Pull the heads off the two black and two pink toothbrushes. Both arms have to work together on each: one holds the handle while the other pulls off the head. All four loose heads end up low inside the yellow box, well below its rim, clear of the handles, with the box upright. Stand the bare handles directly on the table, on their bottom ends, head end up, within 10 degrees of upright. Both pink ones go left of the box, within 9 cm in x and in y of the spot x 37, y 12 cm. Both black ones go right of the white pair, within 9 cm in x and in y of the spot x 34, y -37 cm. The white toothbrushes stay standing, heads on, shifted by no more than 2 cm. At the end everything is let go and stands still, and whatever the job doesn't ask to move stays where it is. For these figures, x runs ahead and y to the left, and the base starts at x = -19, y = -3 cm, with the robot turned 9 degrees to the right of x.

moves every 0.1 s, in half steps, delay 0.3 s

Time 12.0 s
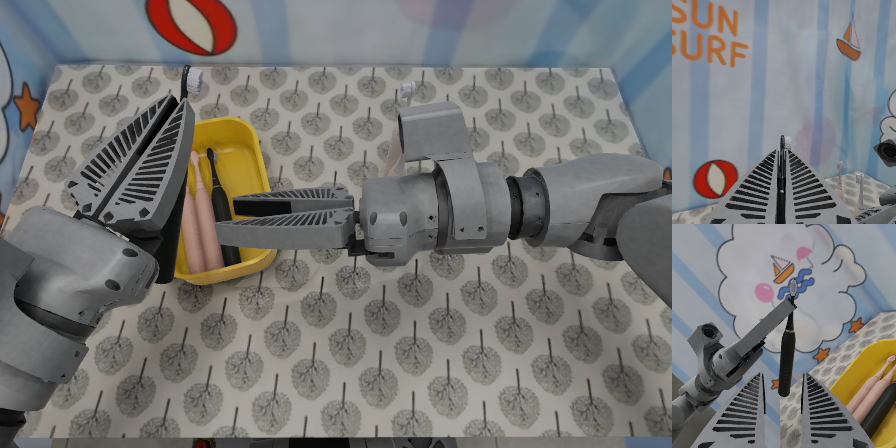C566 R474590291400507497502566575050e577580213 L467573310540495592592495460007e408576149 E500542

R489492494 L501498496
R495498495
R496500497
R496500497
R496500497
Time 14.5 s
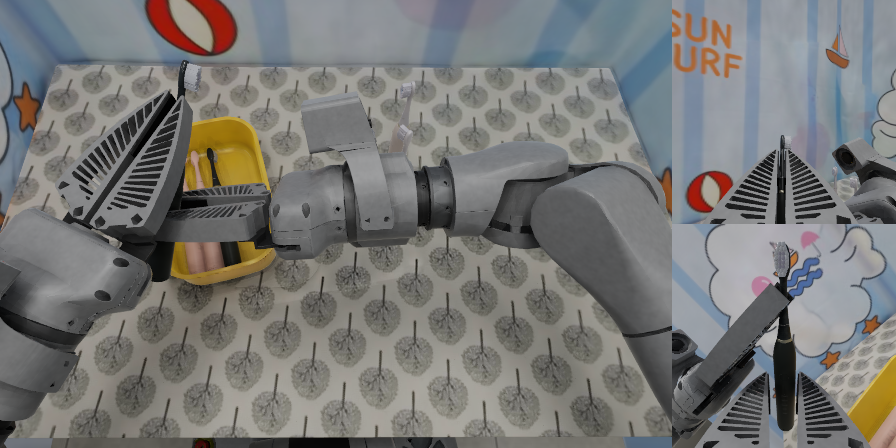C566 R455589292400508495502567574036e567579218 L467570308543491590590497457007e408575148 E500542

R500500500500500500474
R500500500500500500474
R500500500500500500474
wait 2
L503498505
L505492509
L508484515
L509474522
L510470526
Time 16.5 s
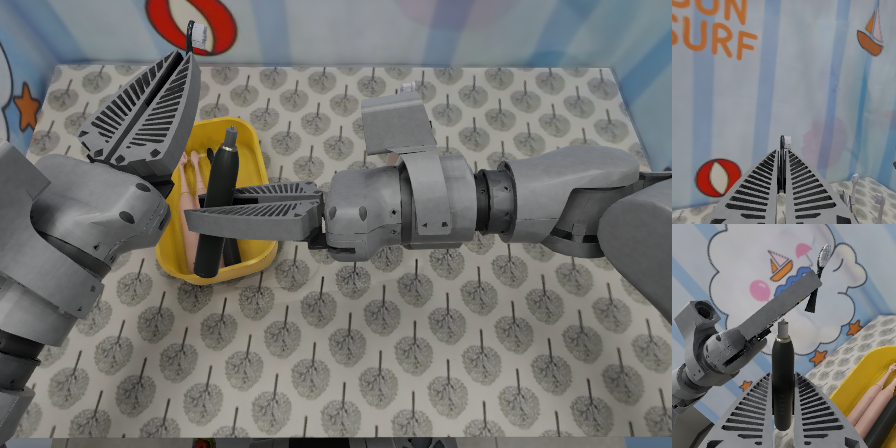C566 R469590293401513502510563577026e576580213 L466572321533503594594489467007e411579160 E500542

R570526507508522487490 L495554521479486491494
R564526504508520487490 L497554518479488493494
R562526502508518487490 L500558510479488493494
R570524507510522487490 L499564504479486491494e548518514
R565524509508520487490 L504562501481488491494e549518512
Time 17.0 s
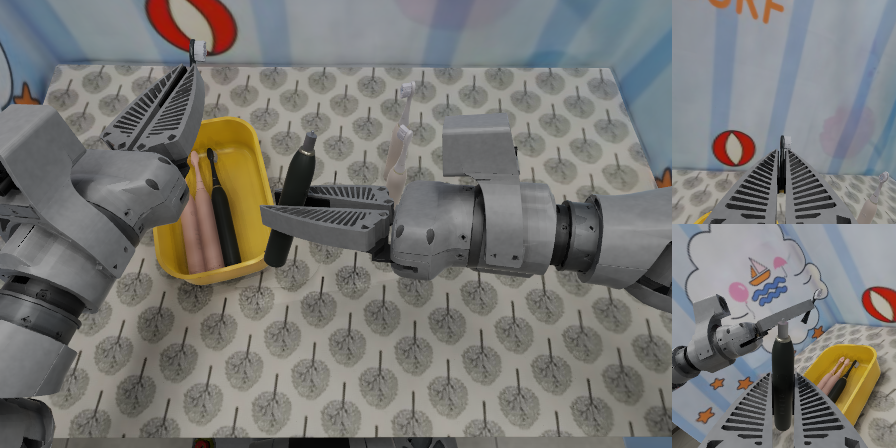C566 R485594296405523521530554579026e586583199 L463585329522518596596478482007e417582167 E500542

R562526504508520487490 L500564502479486493494
R569524509510522485490 L496570501477486492494
R564524506508520487490 L504562503481488491494
R566524507508520487490 L502562502481488491494
R571524509510522485490 L502568502479486491494
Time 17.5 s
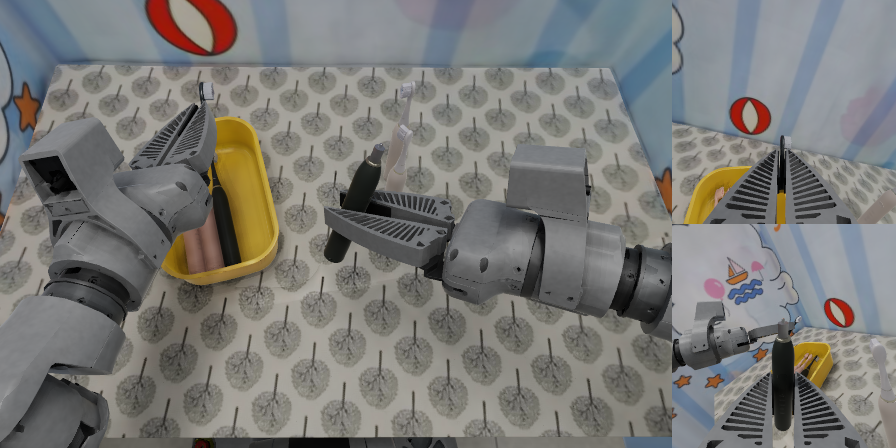C566 R503599299414531542551541575026e592583183 L461603330510536593595470501007e428586171 E500542

R566522507510520487490 L502560502479488493494
R564520506510520487490 L507558505481490493494
R571522509510522487490 L507558509483490491494
R566520507510520487490 L507554507485492492494
R564520518508520487490 L512550514489496494494
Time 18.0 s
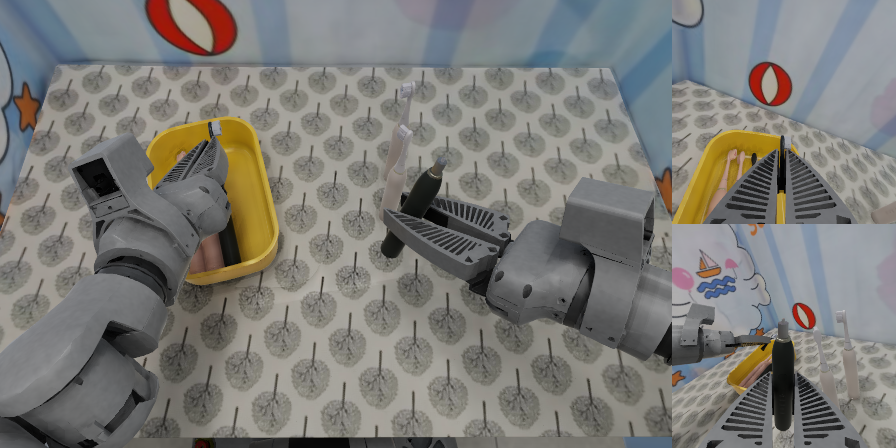C566 R519604301427536558568527568026e593581169 L460619330502551586593467517007e437587176 E500542

R564520533510520487490 L515552519490498496494
R553514533509516491490 L513538518492500497494
R540514543505514493490 L513528518
R533516560505512493490 L513528520496502497494
R531512570507512493490 L513532520
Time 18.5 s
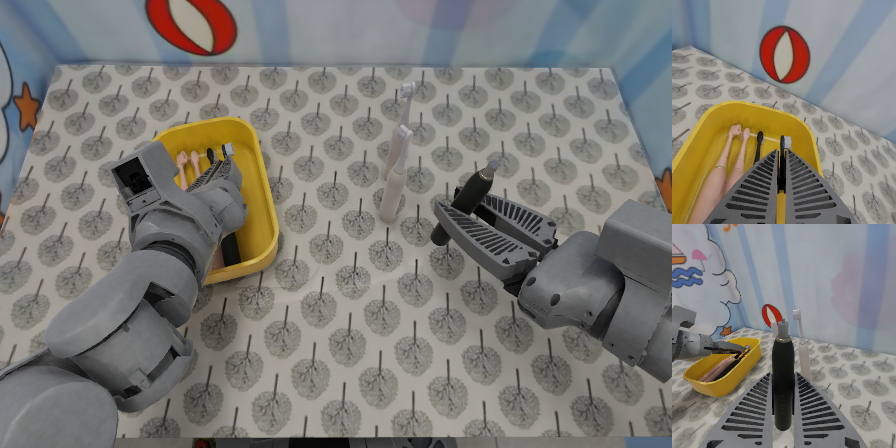C566 R533607305440537571580515559026e592581161 L461632332501560580590465525007e441587182 E500542

R531506574507512493490 L509520518498502500494
R526504575505510495490 L508512513
R526504577507510495490 L506508511498500500494
R520502554505508495490 L505504509
R516504553505508497490 L503498507500500498514
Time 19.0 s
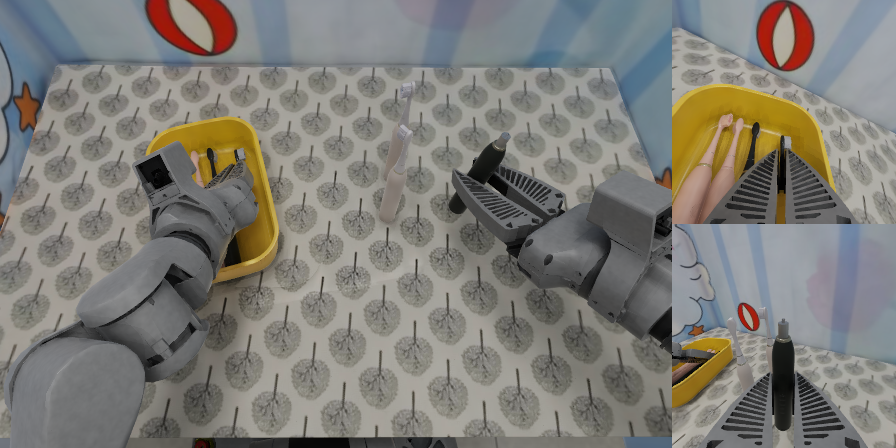C566 R540612319450537578586508551026e589583168 L463640335502562578590465525007e441585187 E500542

R518514564505508495490 L501498504500500500511
R523514573505508495490 L502498502500500500509
R514526567505508497490 L498488498
R504540561505506497490 L497478493
R503536547 L497482491
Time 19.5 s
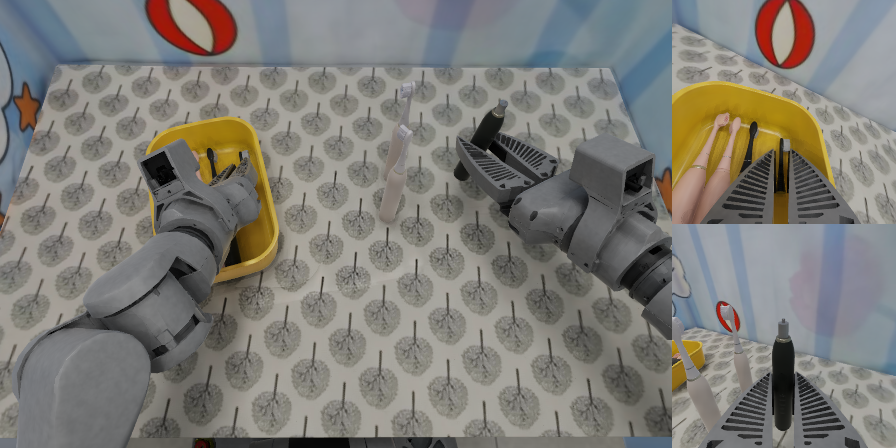C566 R545616335457537583589503545026e585585179 L464641336503563578590465525016e441585188 E500542

R502534535 L489470482501500506500
R496540524 L479458476500498512500
R498532514 L485468481500498510500
R503514509 L482478485500498512540e491502492
R501506506 L480482485500498514540e491502494
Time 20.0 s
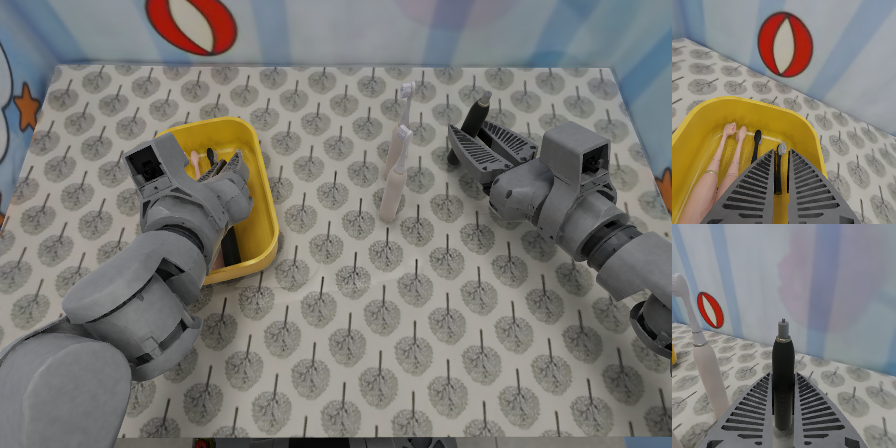C566 R545627345460536584590501543026e581587187 L460633334499562578591469526016e441585186 E500542

R499506504 L480482487500498514530
R500506502 L484486489500498512512
R502508500 L487488490500498510506
R502508500 L491494492499500506500
R502508500 L493496493499500504500
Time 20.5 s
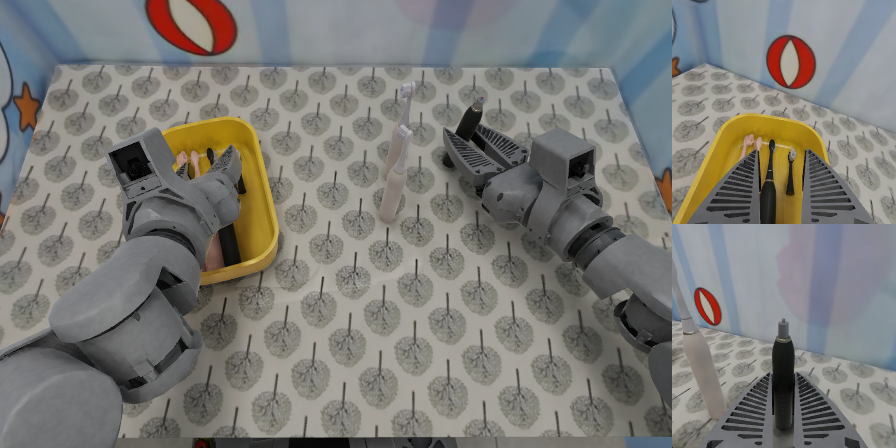C566 R545629346460535584590501543026e579587189 L455627331490561579594479528062e441586185 E500542

R502508500 L493496495499500506500
R502508500 L493496495499498506500
R502508498 L493494495501498506500
R502508498 L493494495501500506500
R502508500 L493496495
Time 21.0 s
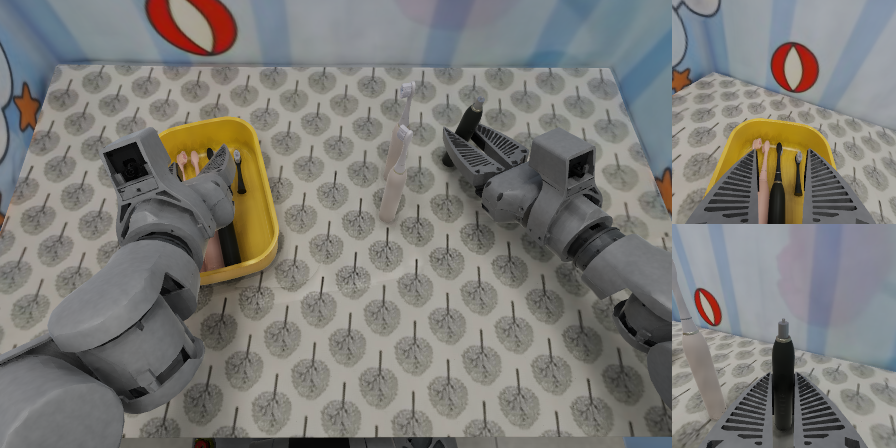C566 R545629346460535585590501543026e579587189 L453626329486560578594484529063e440586184 E500542

R502508500 L496498497
R502508498
R502508498
R502508498
R502508498
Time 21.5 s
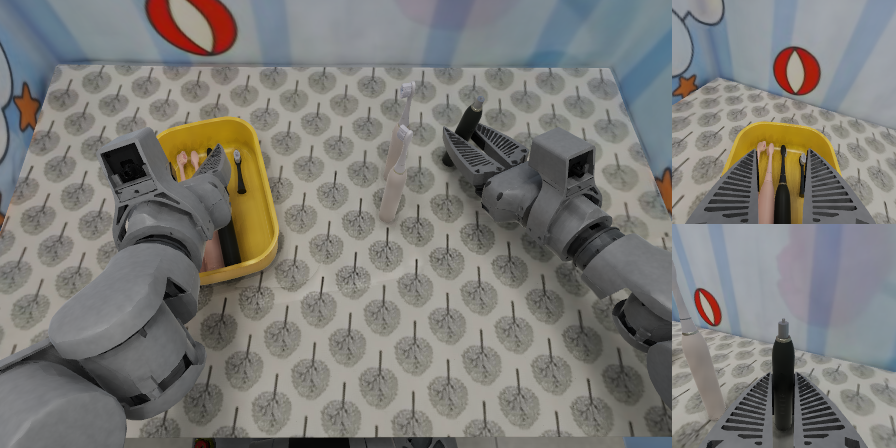C566 R545629346460535585590500543026e579587189 L452625329485560579595486529063e440586184 E500542

R502508498
R502508498
R502508498
R502508498 L501512504496500499460
R502508498 L504524511494502499460
R502508498 L507538521490502496474
R502508498 L509548530489504494500
R502508498 L509542530492504497500
R502508498 L506532525
R502508498 L502526523
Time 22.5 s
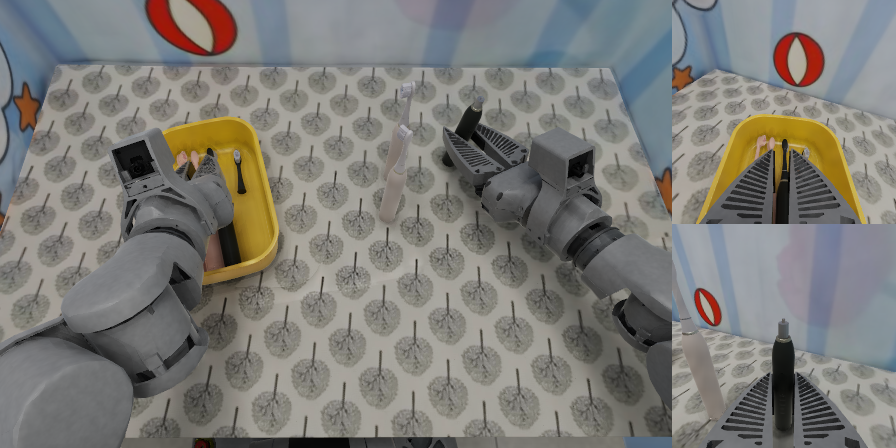C566 R545629346460535585590500543026e579587189 L452632332486565575595487529018e440585188 E500542

R502508498 L497524520
R502508498500502500514 L498522514500500498493
R502508498500502500513 L500520510500502498493
R506506491498500500525 L501514508
R508498485500500500516 L499510506
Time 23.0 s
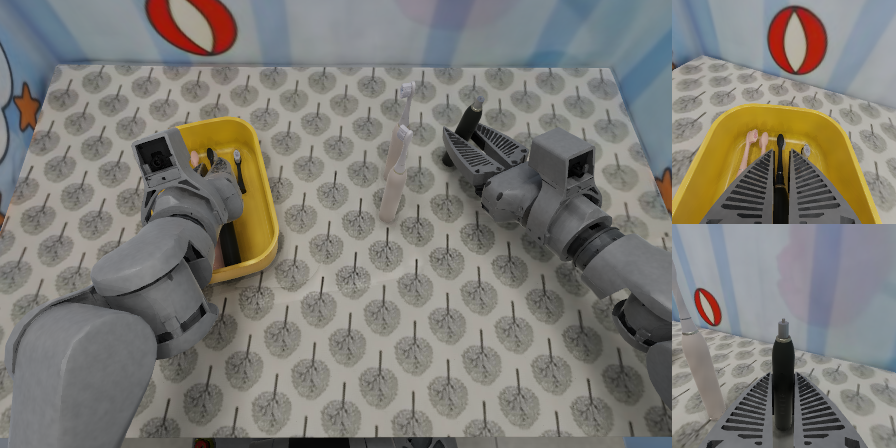C566 R545629346460535585590500543026e579587188 L453640336488566574595487528014e439583193 E500542

R520488463500500500508 L497506504
R527480444 L496504501
R519490456 L496504499
R505490454497496504500 L498504500500500502489
R501476443497494506500 L498502500500500502489
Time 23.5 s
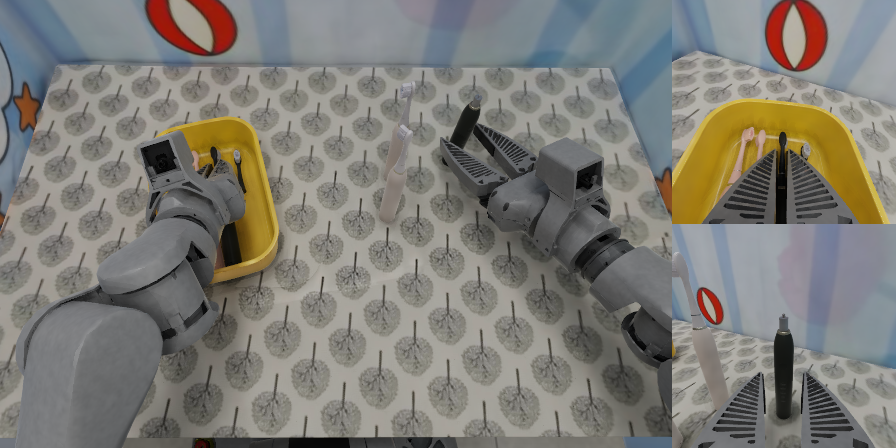C566 R547628341460535585590500543050e581587184 L454642337489566574595486527011e438582193 E500542

R500476439495494505500 L498502500500500500492
R481480440493490507500 L498502500500500500492
R467476442492486509500 L498502500500500500492
R463474441492486509500
R481484465495492505500
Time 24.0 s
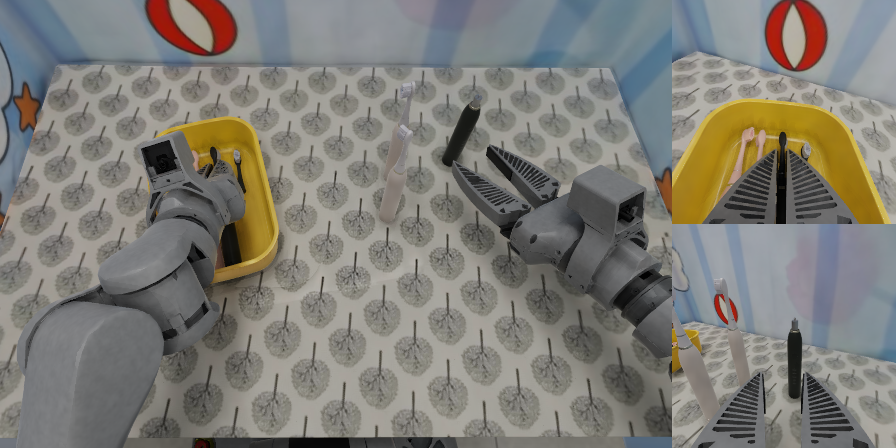C566 R546623327453536581588505548050e587585173 L453642337489566574595486527009e438582193 E500542

R477484464495490507500 L500496500
R467476454494486509500 L498490500
R462472447492486509500 L498486500
R477482466495492507500 L502488500
R475482464495490507500 L502474500
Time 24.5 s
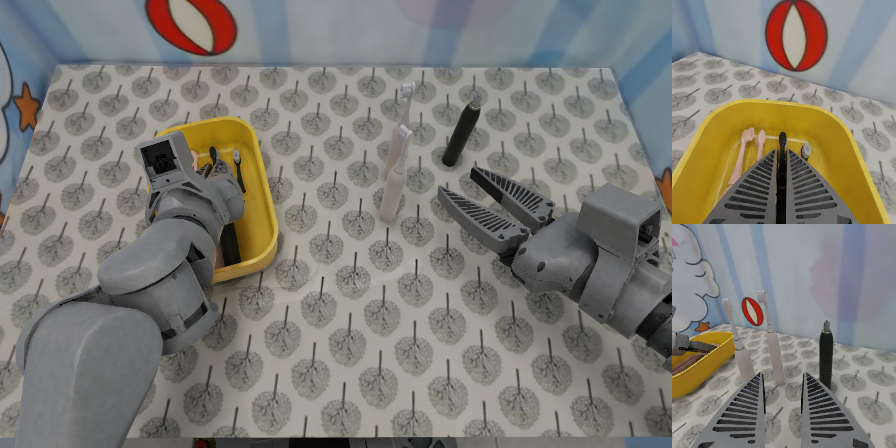C566 R537618315442537573581514557050e591582168 L453642337488566574595487527009e438582193 E500542

R467476454494486509500 L500456500502504498492
R460470447492484511500 L500446502504504499492
R477482466495492507500 L498468500
R474482474495490507500 L503458494508506499492
R459476467492484511500 L504438490514510500492
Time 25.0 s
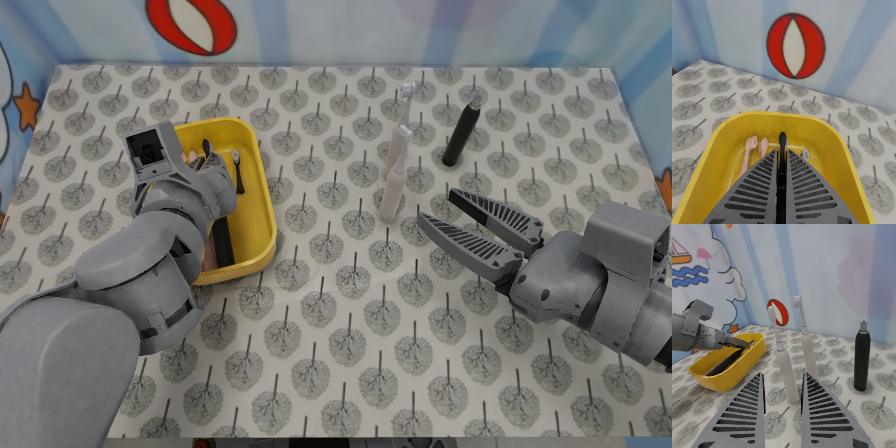C566 R528612303431536563572524565050e594581165 L452634336489565575596486526009e437583192 E500542

R458472471492484511500 L504436488514512500492
R454472484492482513500 L511442480516514501492
R447474491492478515500 L517438472522518502492
R456478499492482511500 L516448474520516501492
R455476503492482511500 L515450470520516501492e471504439
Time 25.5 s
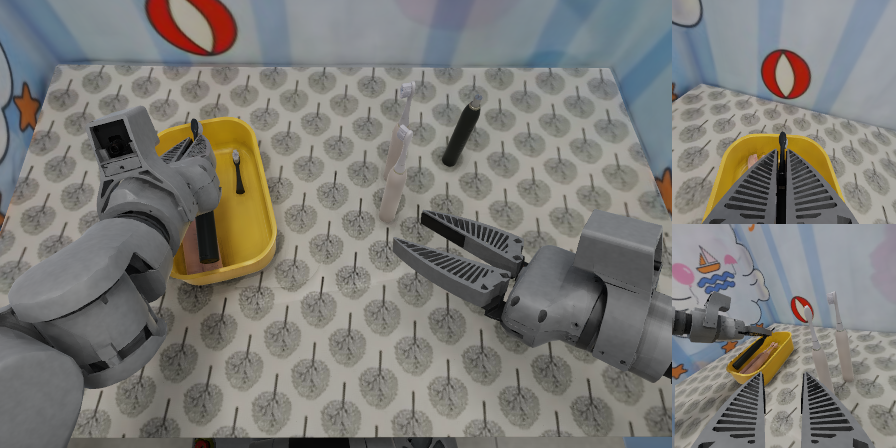C566 R518608295420533551560535571050e595580169 L452620334495556582597485517009e432584185 E500542

R445474501492480515500 L521440467524518500492e468502432
R454476507494484513500 L517450470520514501492
R454474507492482513500 L515452470520514501492
R447474502490478515500 L519440469524518502492
R456474507494482513500 L513450470522516502492
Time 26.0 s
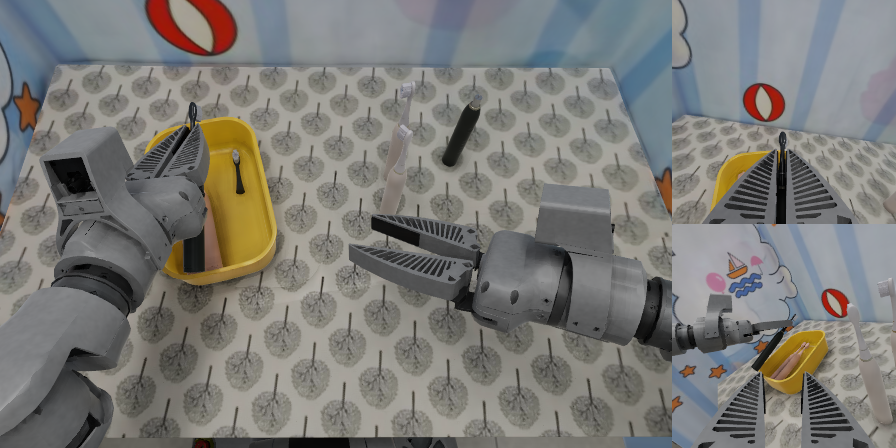C566 R506605293410527533543547577050e594581183 L457606327507540591599484499009e423584170 E500542

R456472509494484513500 L515450470522516502492
R446470506491480517500 L520442467524518502492
R454472507492482515500 L517448470520514501492
R454468511494486513500 L517450470520514501492
R444466507494484513500 L520440467524518502492
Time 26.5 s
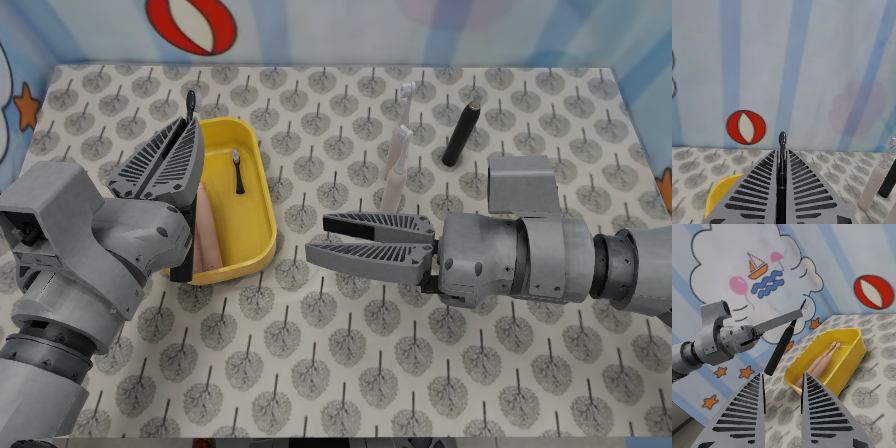C566 R492601291403518513521559578050e590581198 L461592320521520596597486481009e415581158 E500542

R450470506494486511500 L517448470522516502492
R446460510497490508500 L519446469524516502492
R432450505497492506500 L522434465528520502492
R441454505499496504500 L515446470522516502492
R457460503 L509464479514510502492
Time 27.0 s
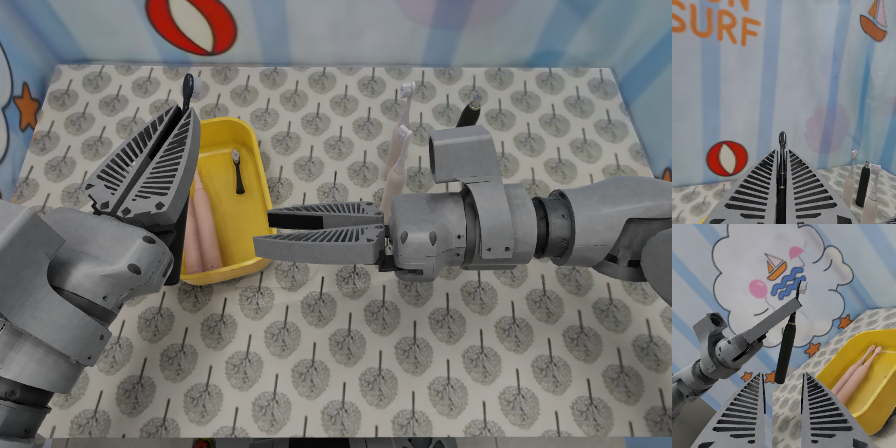C566 R480595291400509499506566575050e582580210 L466578312535502594594493466009e410577150 E500542

R477476502e498496510 L506482489508506501492
R492486501e505496507 L503492496e509504497
R501494506 Le509506497
R499492506
R499492506
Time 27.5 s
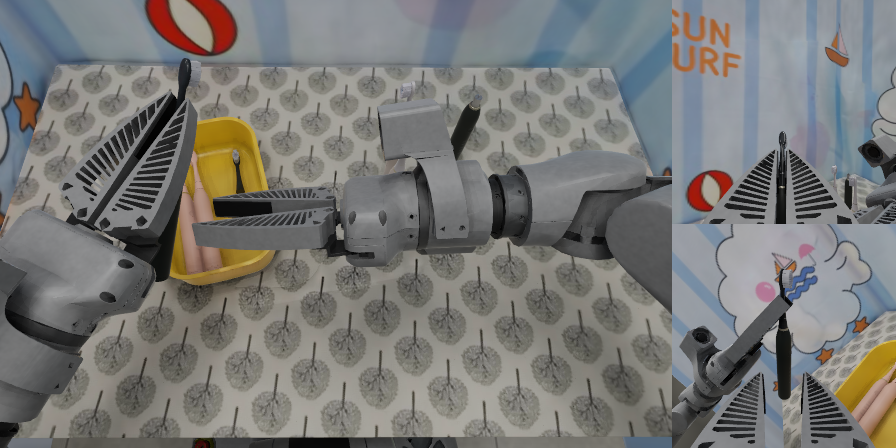C566 R471589290400508497503566575050e577580214 L468570308543492590590499457009e407575148 E500542

R499492506
R499494504
R500496502
hold
hold
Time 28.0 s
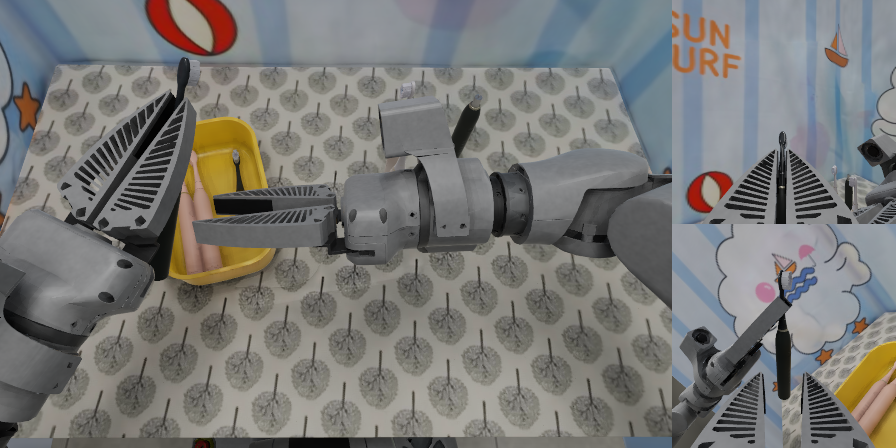C566 R471588291400508497503566575050e578579215 L468570308543491590590499457009e408576148 E500542

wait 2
R489500502
R477500504500498498500
R459500504
R447502504503498496500
R445506499
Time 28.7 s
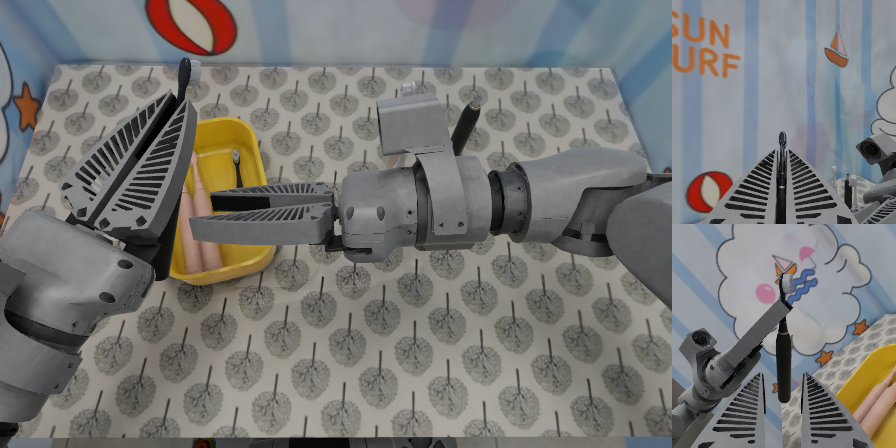C566 R469588292400508497503566575050e577579215 L468570308543491590590499457009e408576148 E500542

R450506498
R462508498
R474506498
R486506500500500498487
R494506499500500498487
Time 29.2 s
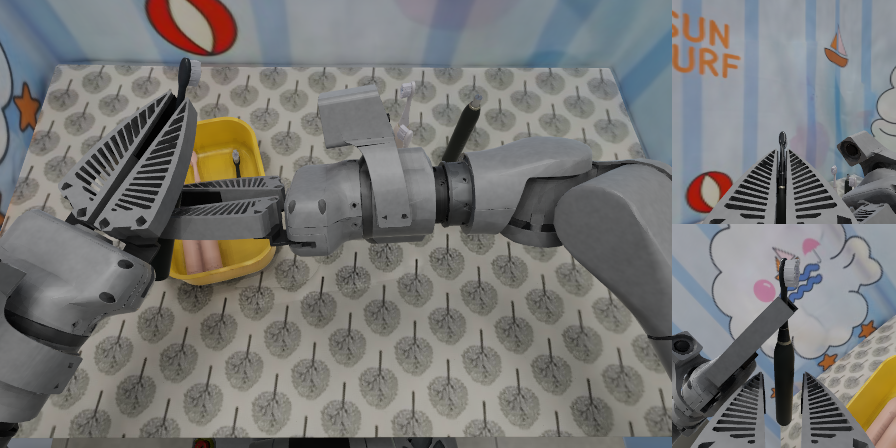C566 R457587292400509497503565576050e570579218 L468570308543491590590499457009e408576148 E500542

R498508498500498498494
R499508496
R499506496
R498506498
R498506498498500500463
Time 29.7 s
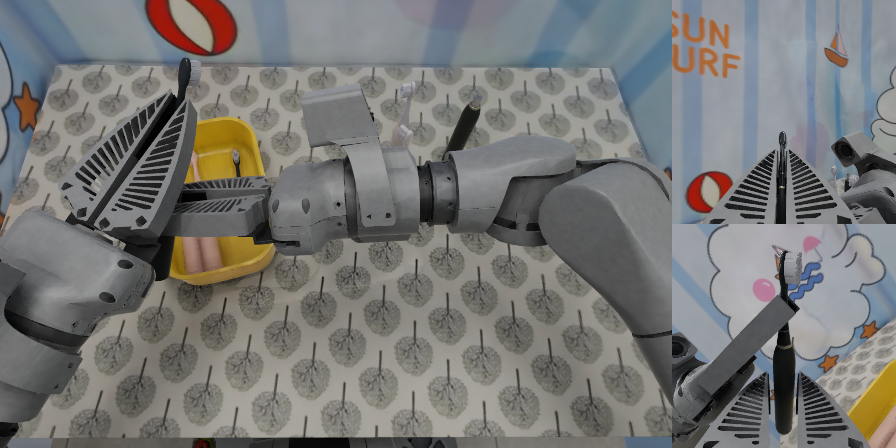C566 R455587292400509497503565576036e569579218 L468570308543491590590499457009e408576148 E500542

R500504498498500500463
R500502498500500500474
R500502498500500500474
R500502498500500500474
hold
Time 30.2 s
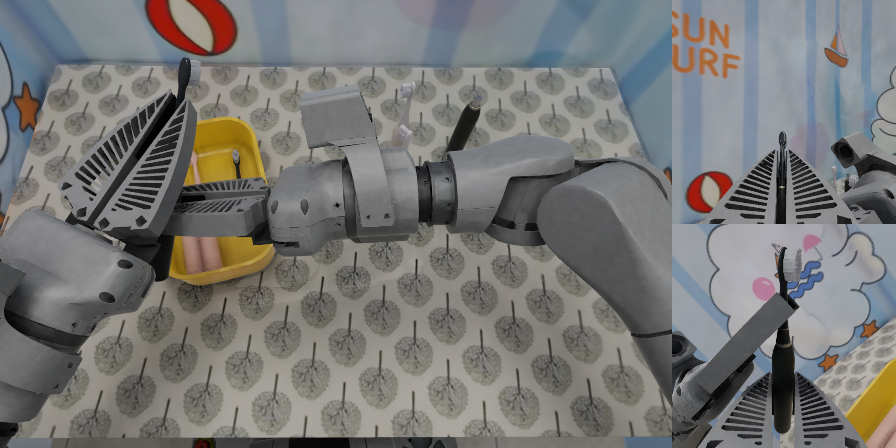C566 R455588292401509496503564576026e569579218 L468570308543491590590499457009e408576148 E500542

hold
L501496504
L503490509
L505480517
L509472522
L508470526
L510468526
R516500501 L500488522494496497492
R534500501 L489506518490492496492
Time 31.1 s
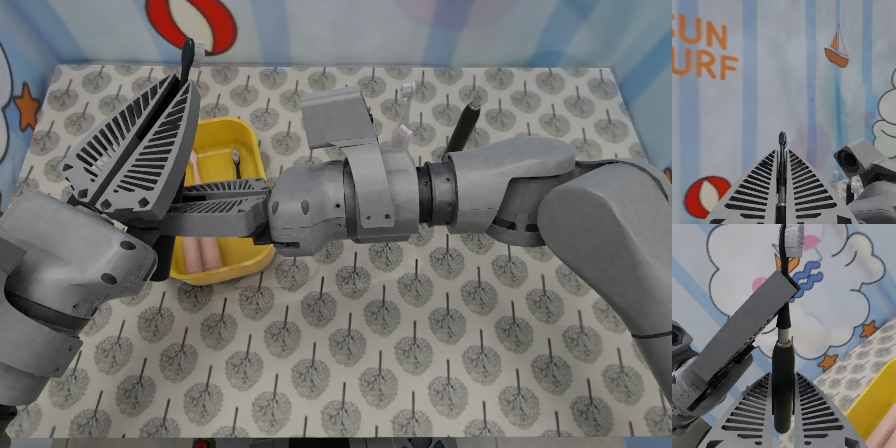C566 R455588292401509497503564576026e569579218 L469566311543492590590499457009e408576151 E500542

R558504507503506496490 L478524521486490496492
R570508507505512493490 L472532526483488495492
R568514503503512492490 L472532526483488495492
R567522501506514491490 L474532524483488495492
R570526505508520489490 L474534526483486495492
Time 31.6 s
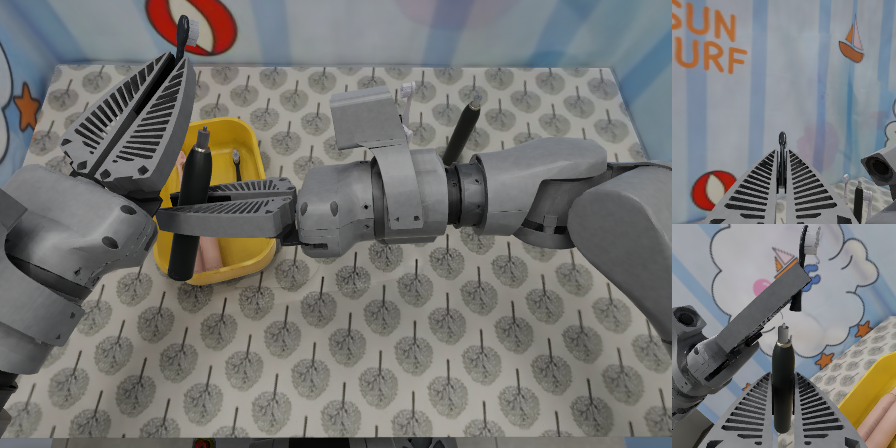C566 R465588293401512500508562578026e575580214 L466569317536500593593494464009e409578155 E500542

R571528501508520487490 L474536526480484497492
R543520497505512493490 L487522516488492496492
R543520499505512493490 L496526510488492496492
R560520506508518489490 L495544507483488495492
R570526503510522487490 L497552508481486495492
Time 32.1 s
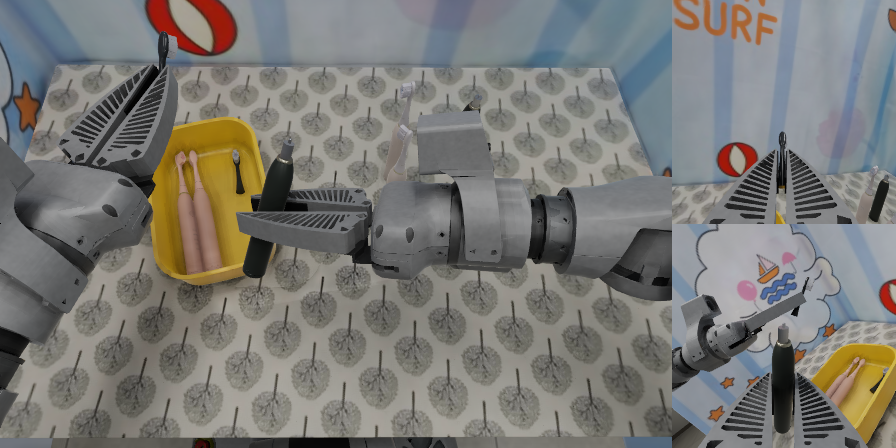C566 R480594293403520514523556579026e585582202 L459577322526513596596487476009e412580160 E500542

R543520499505512493490 L499530506488492496492
R543522499505512493490 L506534501488492496492
R562522508510518489490e512502439 L506554499483488495492
R570528503510522487490 L511564498481486495492
R541520498505514493490 L508538499488492496492e537514510
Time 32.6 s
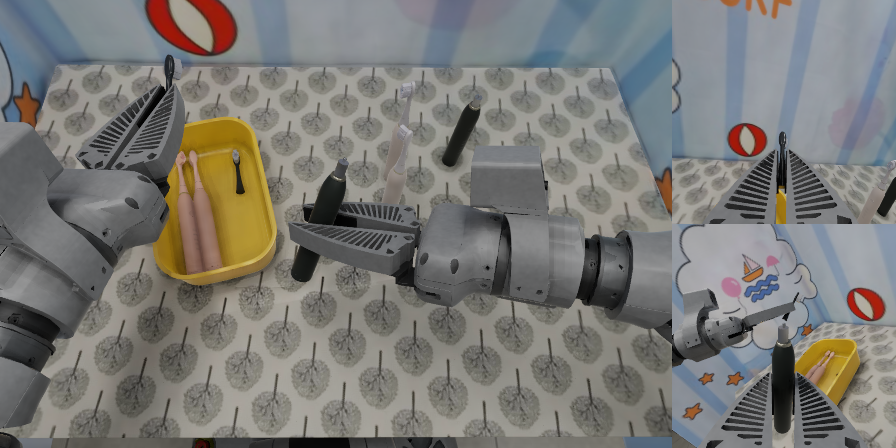C566 R493598294408526529538549579026e591582189 L457587324516524596598482488009e418583163 E500542

R543520499505512493490 L508538499486492496492e539514512
R562520508510518489490 L505554497482488497492
R572526505510522487490 L511564498480486497492
R542518501505514493490 L508540499488492496492
R543514509505514493490 L506538499488490496492
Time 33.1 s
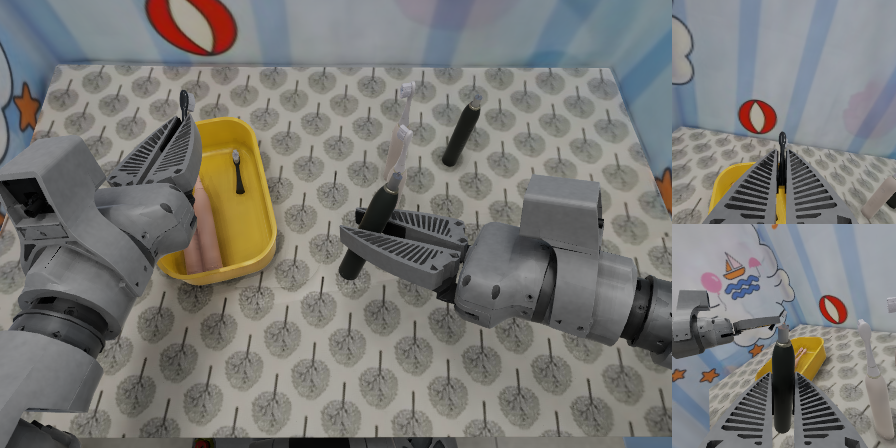C566 R508603296416532544554538575026e594582177 L459600323507538592598479501009e427586166 E500542

R561514526510518489490 L504556499482486497492
R569518527510520487490 L511564498478486497492
R563516534510520487490 L510558500483488495492
R560512544510520489490 L512554502485490495492
R559508552510520489490 L510556504484490497492
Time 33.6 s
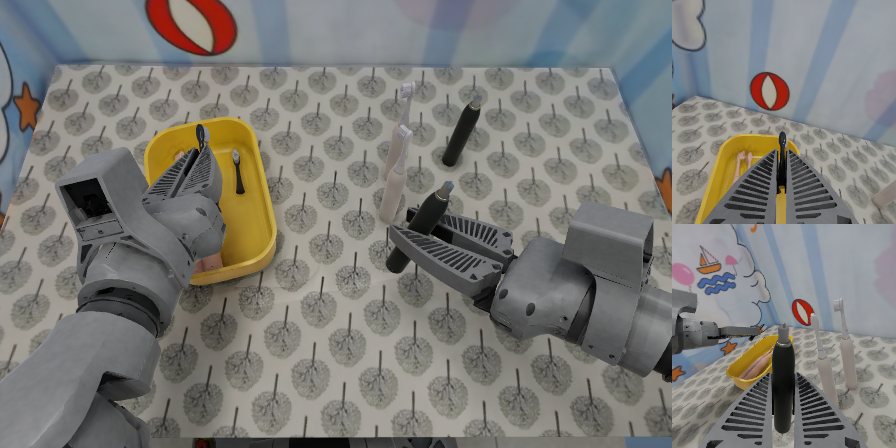C566 R522608299427535558568528568026e594581167 L459614322498551586596477515009e436588171 E500542

R543504537507514493490 L508536503490494498492
R542502539507512493490 L509530508492498497492
R555504551509516491490 L506538511492498499492
R560504558510520489490 L506544513492498499492
R540502541507514493490 L502528511
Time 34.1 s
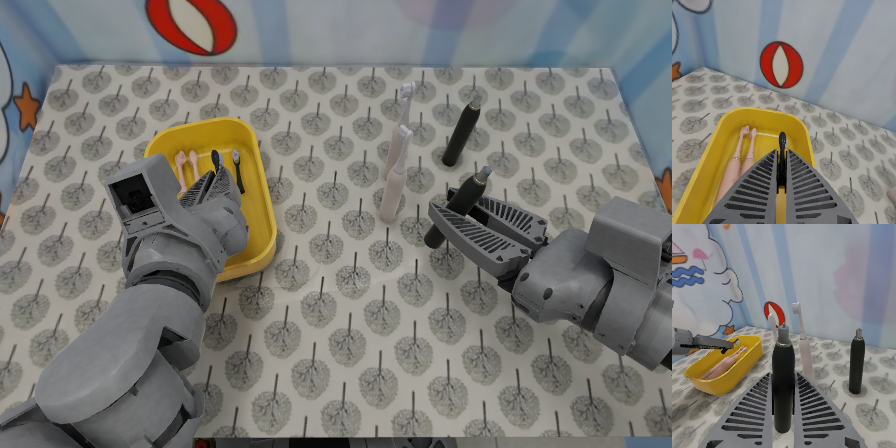C566 R533611308438537570578517560026e593581164 L461625323494560580594477524009e444588176 E500542

R536504540507512493490 L502526514498500500492
R546510552509516491490 L503532517496500499492
R551510559510518489490 L505536517496500499492
R530502537507510495490 L504518513
R514516537507506497490 L502512511498500500492
